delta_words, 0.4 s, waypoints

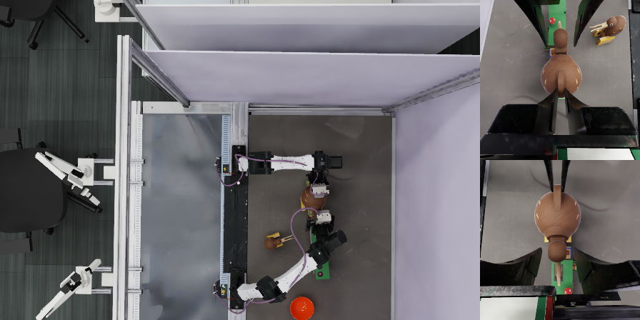R 306 1861 -219, -6 64 76, 100 -1 8, 70. L 297 1840 -97, 6 55 -83, -100 0 -7, 13. Camera 2009, -3 100 2, 100 3 0

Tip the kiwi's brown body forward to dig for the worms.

R left 53 up 73 near 21 tipnear 2 cw 10 tipright 3 open 1 L close 13
